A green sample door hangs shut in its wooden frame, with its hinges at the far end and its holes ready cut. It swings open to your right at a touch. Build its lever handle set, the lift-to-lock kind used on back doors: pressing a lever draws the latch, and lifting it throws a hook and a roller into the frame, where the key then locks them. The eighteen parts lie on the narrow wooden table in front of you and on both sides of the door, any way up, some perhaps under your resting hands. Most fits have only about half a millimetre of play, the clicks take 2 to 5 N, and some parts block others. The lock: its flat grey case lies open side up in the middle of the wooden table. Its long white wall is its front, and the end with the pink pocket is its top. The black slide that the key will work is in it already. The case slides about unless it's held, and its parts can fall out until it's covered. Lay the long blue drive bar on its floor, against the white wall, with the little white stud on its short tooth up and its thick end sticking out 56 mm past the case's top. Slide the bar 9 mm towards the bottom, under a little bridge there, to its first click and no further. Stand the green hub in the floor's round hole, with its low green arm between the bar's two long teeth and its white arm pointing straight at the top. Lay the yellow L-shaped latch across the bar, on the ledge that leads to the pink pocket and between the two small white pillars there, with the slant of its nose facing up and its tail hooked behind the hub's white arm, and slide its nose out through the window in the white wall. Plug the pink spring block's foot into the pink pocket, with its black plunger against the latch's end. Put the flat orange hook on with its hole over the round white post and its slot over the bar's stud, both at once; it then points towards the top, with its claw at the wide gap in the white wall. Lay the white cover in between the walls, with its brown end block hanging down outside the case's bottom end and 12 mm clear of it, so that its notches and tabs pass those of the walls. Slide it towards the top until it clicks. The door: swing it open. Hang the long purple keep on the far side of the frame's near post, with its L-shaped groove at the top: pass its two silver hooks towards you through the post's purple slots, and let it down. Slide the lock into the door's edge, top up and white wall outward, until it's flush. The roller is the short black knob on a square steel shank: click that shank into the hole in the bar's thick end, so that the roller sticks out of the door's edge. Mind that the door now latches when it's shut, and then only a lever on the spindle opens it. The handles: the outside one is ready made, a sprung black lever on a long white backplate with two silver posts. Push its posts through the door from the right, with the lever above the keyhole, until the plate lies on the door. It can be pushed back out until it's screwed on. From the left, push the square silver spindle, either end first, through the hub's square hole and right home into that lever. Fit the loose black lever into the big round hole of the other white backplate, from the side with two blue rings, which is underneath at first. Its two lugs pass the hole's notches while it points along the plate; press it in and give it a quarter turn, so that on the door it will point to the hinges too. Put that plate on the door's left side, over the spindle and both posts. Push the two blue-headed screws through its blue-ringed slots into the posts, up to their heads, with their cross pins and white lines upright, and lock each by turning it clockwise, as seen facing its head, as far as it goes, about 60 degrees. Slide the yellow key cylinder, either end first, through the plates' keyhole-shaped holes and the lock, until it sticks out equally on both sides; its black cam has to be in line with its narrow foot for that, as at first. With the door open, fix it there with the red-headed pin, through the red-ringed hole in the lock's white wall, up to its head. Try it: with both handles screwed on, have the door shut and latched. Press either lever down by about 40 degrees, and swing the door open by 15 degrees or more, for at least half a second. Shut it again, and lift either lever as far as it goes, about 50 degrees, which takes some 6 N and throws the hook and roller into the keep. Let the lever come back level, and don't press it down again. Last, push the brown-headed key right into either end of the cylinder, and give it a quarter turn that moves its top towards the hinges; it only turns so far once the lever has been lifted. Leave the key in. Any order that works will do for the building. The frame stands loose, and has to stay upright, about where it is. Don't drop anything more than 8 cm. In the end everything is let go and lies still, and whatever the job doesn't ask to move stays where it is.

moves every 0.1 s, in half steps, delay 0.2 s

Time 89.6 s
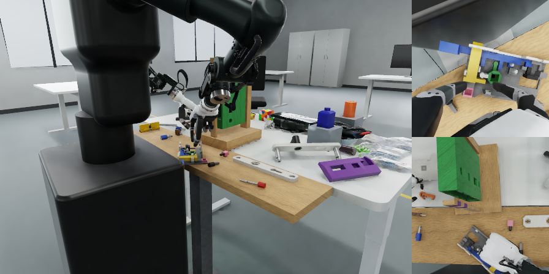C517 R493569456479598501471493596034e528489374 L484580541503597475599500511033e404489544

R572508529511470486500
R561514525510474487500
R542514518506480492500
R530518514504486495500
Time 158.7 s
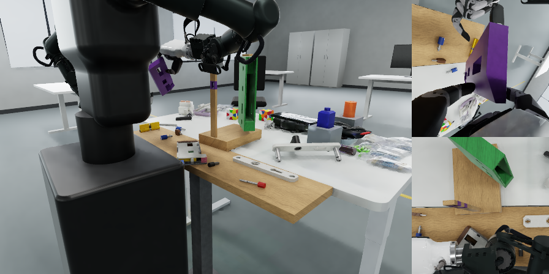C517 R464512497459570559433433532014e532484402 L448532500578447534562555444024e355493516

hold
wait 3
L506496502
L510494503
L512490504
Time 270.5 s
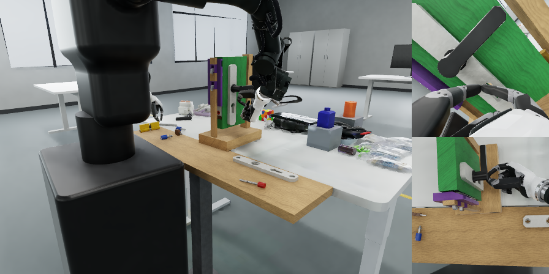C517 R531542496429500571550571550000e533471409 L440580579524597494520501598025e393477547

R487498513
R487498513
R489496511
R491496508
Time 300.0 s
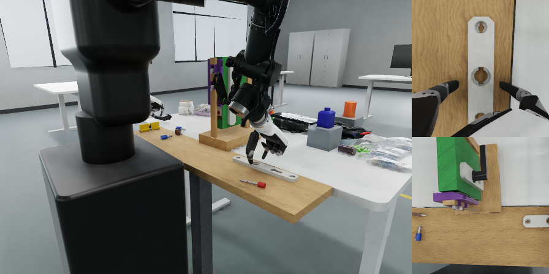C517 R541578441480596517572503569054e536472390 L435580593533592479566493575013e406482547

L494512495
L497506498
Le487502500
Le487502500
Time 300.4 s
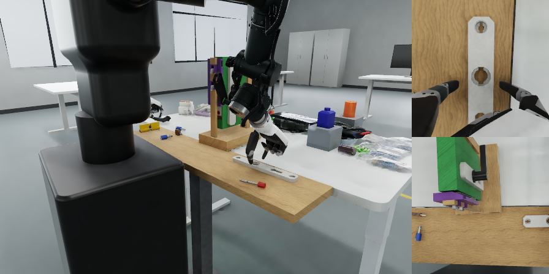C517 R541578441480596517572503569054e536472390 L434581593533592479567493574013e404485546

hold
hold
hold
hold
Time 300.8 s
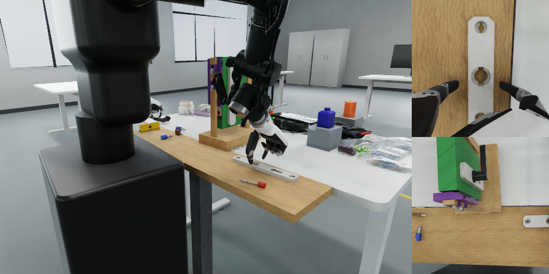C517 R541578441480596517572503569054e536472390 L434581593533592479566493574013e402485546

hold
hold
hold
hold
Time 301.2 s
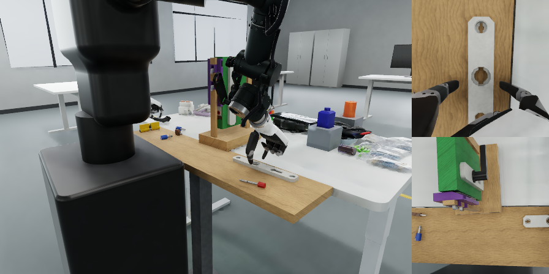C517 R541578441480596517572503569054e536472390 L434582592533592479567493574013e402485546

hold
L500506500497502500492
L500512503494504501492
L503512500496504499492
L503508500
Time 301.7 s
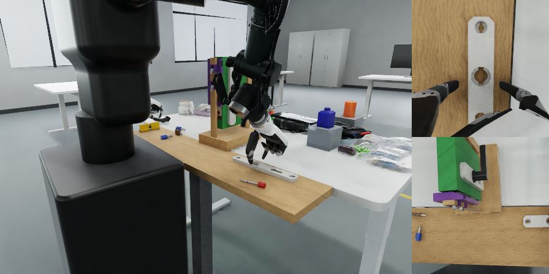C517 R541578441480596517572503569054e536472390 L434582593533592477567494574013e402486546

L501506498
L501506498e485506496
L501506498e484506498
L500500500500500500492
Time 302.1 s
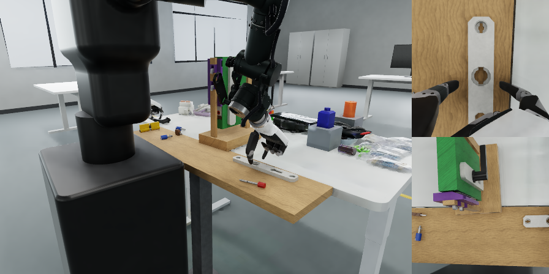C517 R541578441480596517572503569055e536472390 L434584593532591476569495573013e401489544

L500500500500500500492
hold
hold
hold
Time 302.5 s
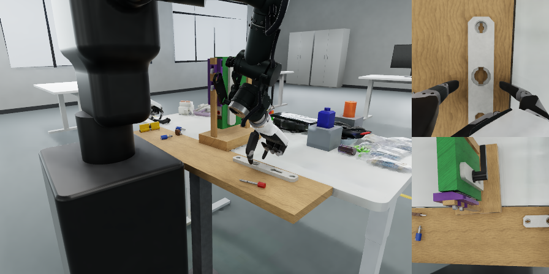C517 R541578441480596517572503569055e536472390 L434584593533591476569495572013e400490544

hold
L503500500500500500516
L501500498500500500516
L501500498500500500512
L502500501500500500505
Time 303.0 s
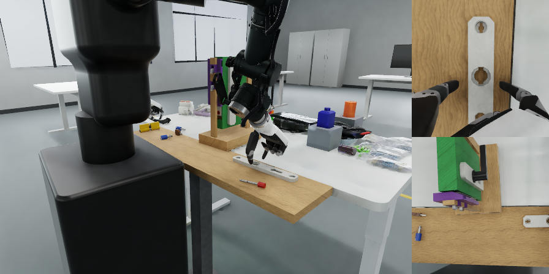C517 R541578441480596517572503569055e536472390 L434584593533591476568495573015e400490544

hold
hold
hold
hold
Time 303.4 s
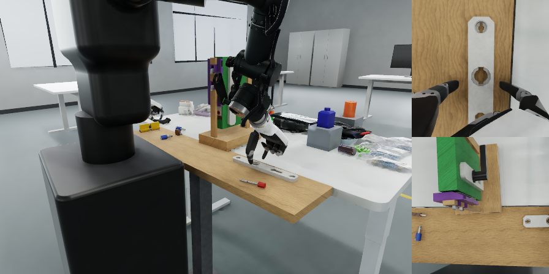C517 R541578441480596517572503569055e536472390 L434584593533591476569494573018e400489544

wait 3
L497488500
L494478501
L498450506500496500506
L498432506500492500506
L509402505500478500516e467376520
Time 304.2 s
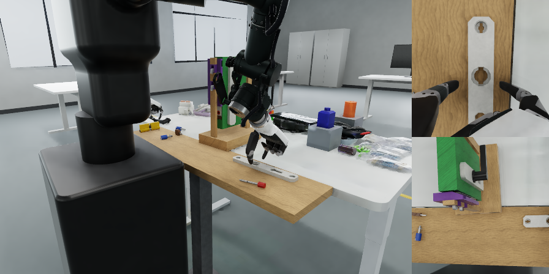C517 R541578441480596517572503569055e536472390 L433581593532591476568495573019e399484546

L514386498497466500515e454360507
L529382495498462496517
L525396494498464499512
L526416493497464498507
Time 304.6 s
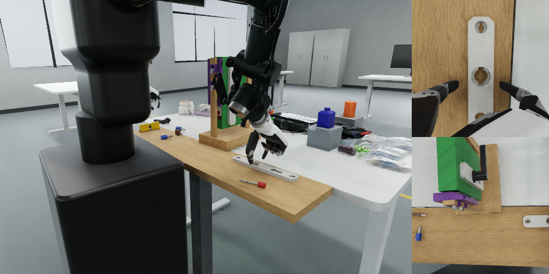C517 R541578441480596517572503569055e536472390 L433564593534592481554498584033e393462548

L525432494497462498500
L522452492497464500500
L522464492497464500500
L521476493497464500500
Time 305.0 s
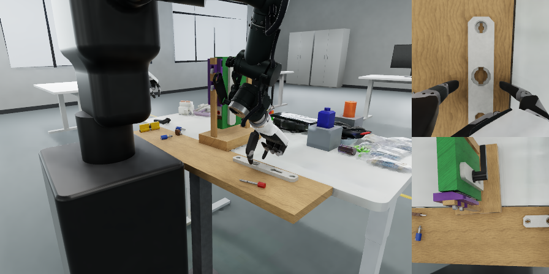C517 R541578441480596517572503569055e536472390 L436549592537592489528501596039e387449545

L521482493497464500500
L521490493499464502500
L521494493499464502500
L520504490496464502500
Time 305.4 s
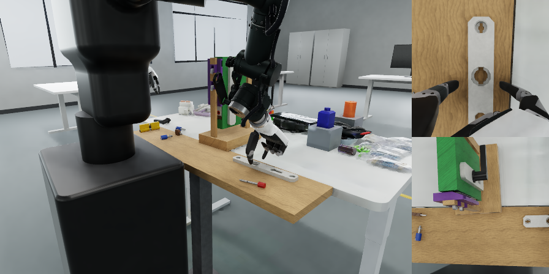C517 R541578441480596517572503569055e536472390 L438545591537593497500503600039e390446545

L515512491496464502500
L515520494498464503500
L514528498491466505500e553524506
L510520500493480502500e538512504
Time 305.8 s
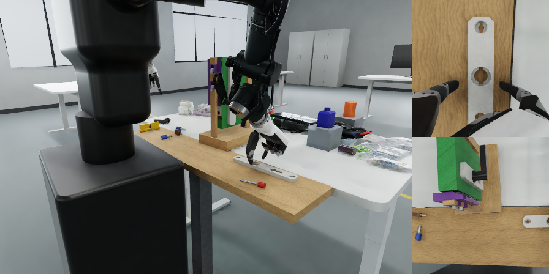C517 R541578441480596517572503569055e536472390 L441546589535593505473506596039e400447547

L505504504
hold
hold
hold
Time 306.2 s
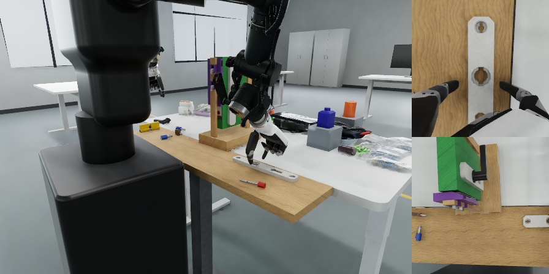C517 R541578441480596517572503569055e536472390 L443549589533594505462509592039e408449547

L503492500502484501500
L505482497500470503500
L521504506508470503500
L517536511509466505500e639520456
L514536511508478503500e592534471
L510548503502490504500
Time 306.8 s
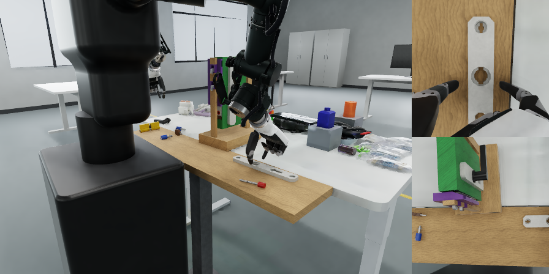C517 R541578441480596517572503569055e536472390 L443552587530595510443510582039e423446543

L504562501500486503500
L504570495499484502500
L502546497500490500500e534546483
L501536498502494501500e533536480
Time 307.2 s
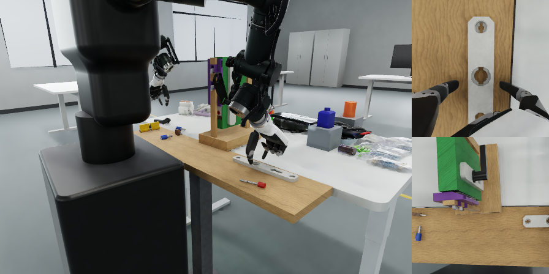C517 R541578441480596517572503569055e536472390 L445562588527595515433507574039e436455539

L503532505503498502500
L502536501499496502500
L501530498
L504524498500498500500e522526482
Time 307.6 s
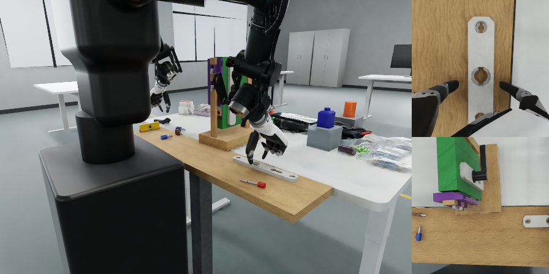C517 R541578441480596517572503569055e536472390 L445570588525595517429506571039e441464537

L502518497e525520479
L503512502502500501500
L502512504
L502514501
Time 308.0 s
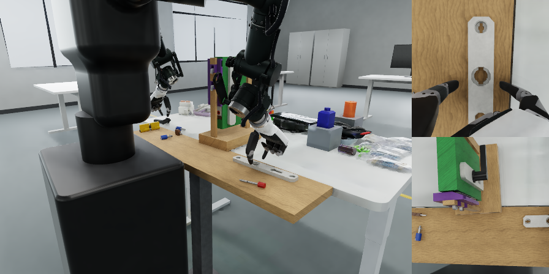C517 R541578441480596517572503569055e536472390 L445575587525595517428507569039e444469534

L501514498500498500500e516520482
L501512498e519516479
L505504504
hold
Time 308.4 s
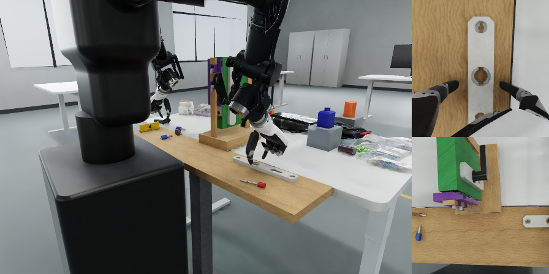C517 R541578441480596517572503569055e536472390 L445577587525595517426507567039e446472533

hold
hold
L502504501
L502510501
L502514501
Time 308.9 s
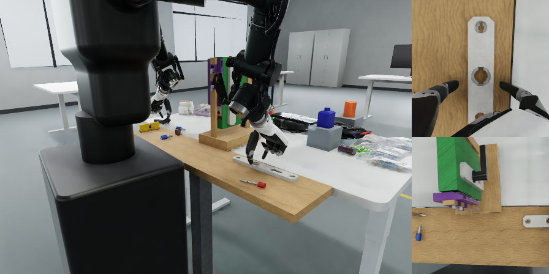C517 R541578441480596517572503569055e536472390 L445578587524595517427507568039e447473531

L503514500
L503514500e508520486
L503512500e510518485
L502512501
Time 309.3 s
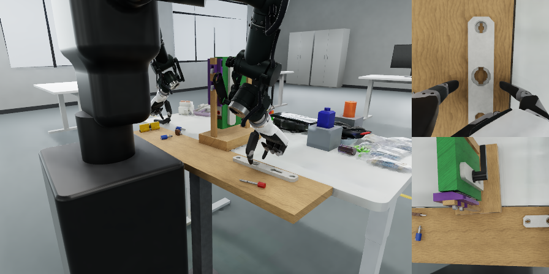C517 R541578441480596517572503569055e536472390 L446580587525595517427507568039e447476531

L502512501
L500508500
hold
hold
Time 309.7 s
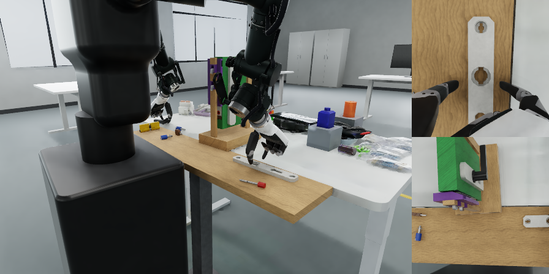C517 R541578441480596517572503569055e536472390 L446582588525595517427507568039e447479529

hold
L500500500500500500460
L500500500500500500460
L500500500500500500483
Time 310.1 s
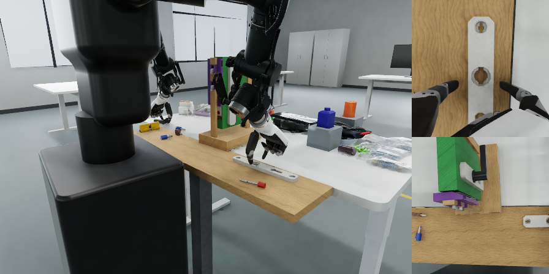C517 R541578441480596517572503569055e536472390 L446583588525595517427507568031e447479529

L500500500500500500483
L500500500500500500483
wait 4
Re498510473
Re492522445
R501506486e486530433
R501506486e480536431
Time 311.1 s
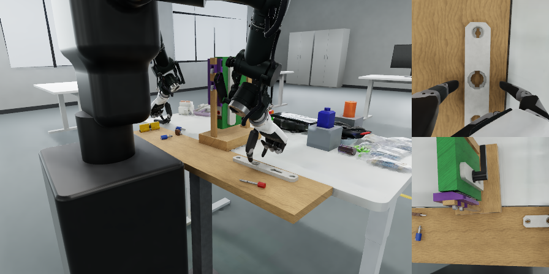C517 R541577443480596518572502570055e535473387 L446583588525595517427507568023e447479529

R502506484e476538433
R505510474494502498500
R510506477494500495500
R514496496
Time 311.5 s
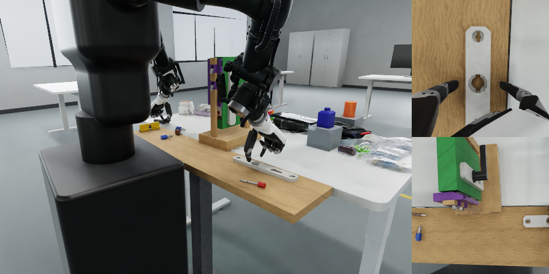C517 R540578443478596519572503569055e533478378 L446583588525595517427507568023e447479529

R510494503
R507496501
R506494505
R505496504
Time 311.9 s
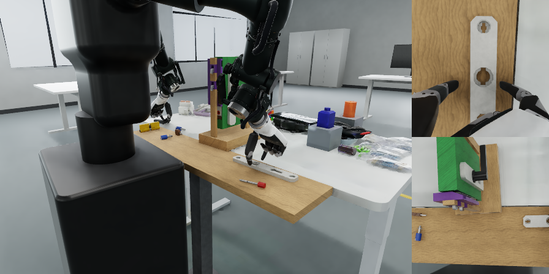C517 R541579441480597517572503569055e532479375 L446583588525595517427507568023e447479529

R502496504
R502498504
hold
hold
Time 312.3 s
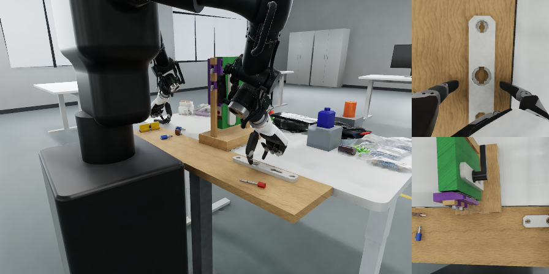C517 R541578441480597517572503569055e532480374 L446583588525595517427507568023e447479529

hold
R502504501
R499508502
R498512503
R498512503
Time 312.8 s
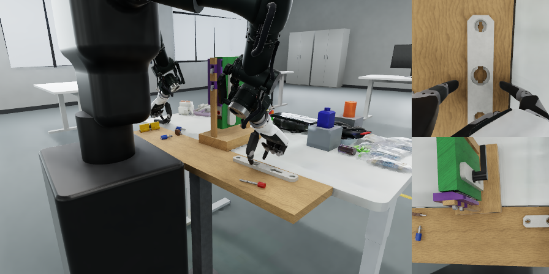C517 R542579441481597517572503569055e532480375 L446583588525595517427507568023e447479529

R498512503
R498512503
R498512503e492516494
R499508502e492514491
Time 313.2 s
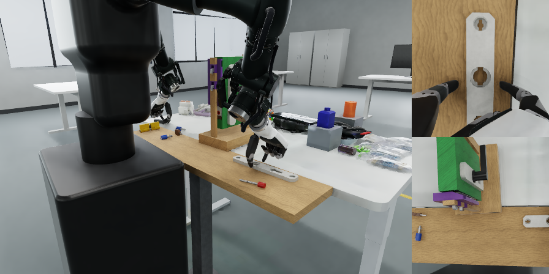C517 R542581441481597517572503569055e531482375 L446583588525595517427507568023e447479529

R495512493
R495510496
R498506503
R498502503
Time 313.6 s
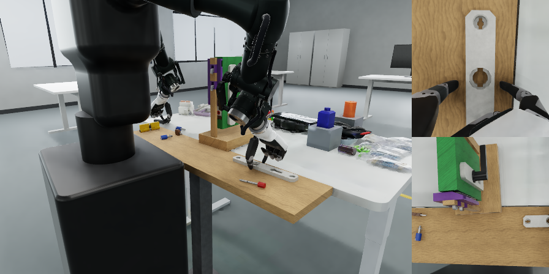C517 R541583441481597517572503569055e530484374 L446583588525595517427507568023e447479529

R500500500
hold
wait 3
R500500500500500500460
R500500500500500500460
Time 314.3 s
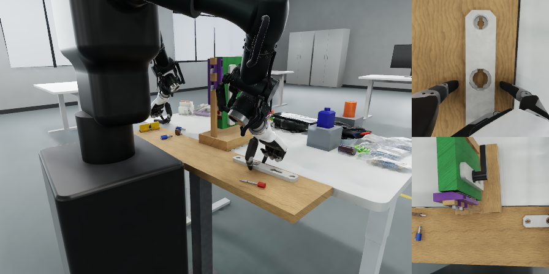C517 R541583442481597517572502569055e530484375 L446583588525595517427507568023e447479529

R500500500500500500465
R500500500500500500468
R500500500500500500468
R500500500500500500468
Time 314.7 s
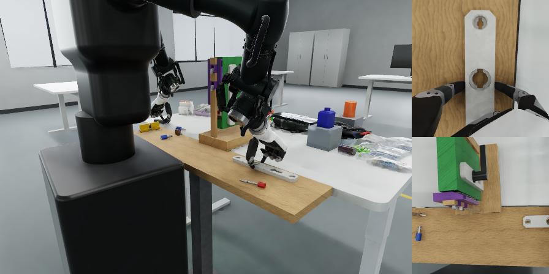C517 R541583442481597517572502569037e530484374 L446583588525595517427507568023e447478529

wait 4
R496470502500498503490 L503470492498502499490
R492442504 L504438485495504496490
R485440509505494509490 L515432468490510490490
R472454513509488517490 L518448451486514486490
R473468509506490518490 L516464447486514486490
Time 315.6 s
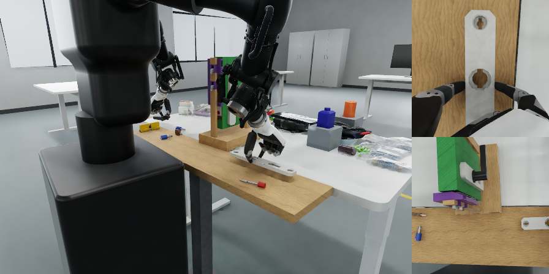C517 R539577442477596517571505571037e531480372 L446576585527595514429510570023e449470530

R471470511506490518490 L518464448484514485490
R466468514508488519490 L519462444481516485490
R469472514508488516490 L517466450484514488490
R469472514508488516490 L518468448486516486490
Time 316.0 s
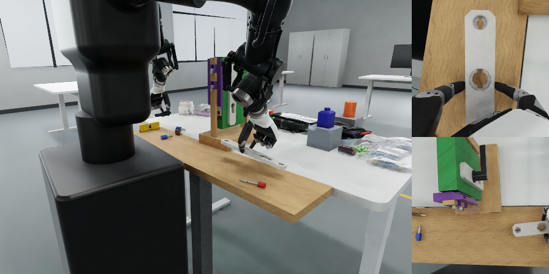C517 R532571444462591519564510577037e531475369 L449569574537593499438525575023e448456531

R463470514508488519490 L519468441482518484490
R470472512506490518490 L515470448486514486490
R467472512508488519490 L515474448486514486490
R465470516510486520490 L517474442481516485490
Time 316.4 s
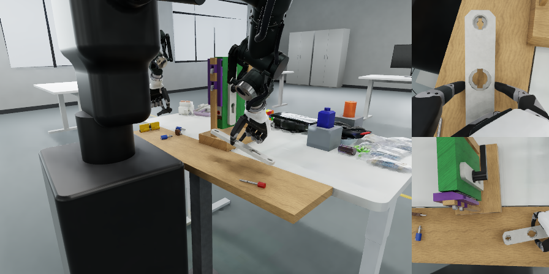C517 R524565447449584520555514582037e531473368 L453563562544588483450540577023e444446531

R472474513508490516490 L514478453484512488490
R469474514506490518490 L516480451486514486490
R460470515507486521490 L517482440482518484490
R469476514508488516490 L514484450486514486490
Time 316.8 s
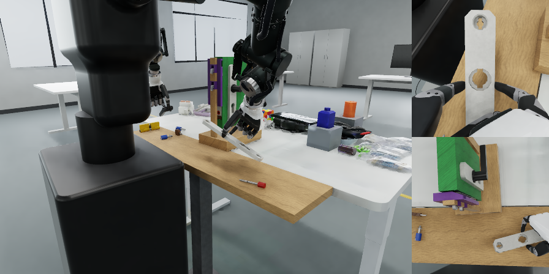C517 R517560449436574519546517587037e532472368 L456559551550581468463553576023e441440531

R468474515508488516490 L516486451486512486490
R459470516508486522490 L519486441481516485490
R466474517506488518490 L514488450484514488490
R466476517506488518490 L516488451486514486490
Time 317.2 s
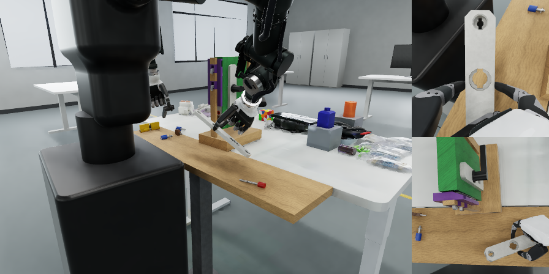C517 R509555451425564516535518592037e532473370 L459556540553571453477565573023e438437532

R458470518508486522490 L518488438482516484490
R465476516508488516490 L515492448484514488490
R465476516508488516490 L512494449483514489490
R458470518508486522490 L517492440481516485490
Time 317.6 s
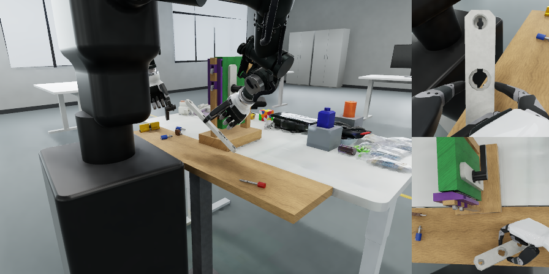C517 R502549454415552512524518595037e533474373 L462554528553559439492575566023e436437533

R465476516508488519490 L514492450484512488490
R484488510504494508490 L511494447484514488490
R496498505 L515492438482518484490
L512494449484512488490e492518514
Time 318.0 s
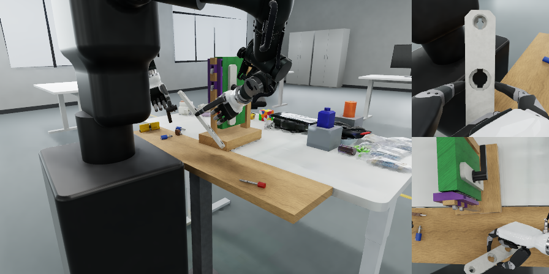C517 R496545456409541507515515598037e533477376 L465552517551547428506582557023e436440535

L514494450484512488490e493520512
Re495510491 L517494440481516485490
Re495510491 L514496450484514488490
R497504495 L514498450486514489490
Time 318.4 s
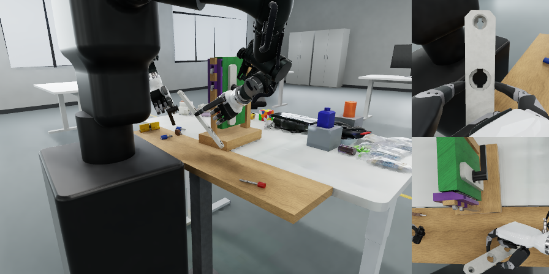C517 R496545457409541507514515598037e533477376 L468551506546532417520587545023e435444537

L517498440481518485490
R502496504 L514498447484514488490
R500496503 L514502450484512488490
L518500438481518485490
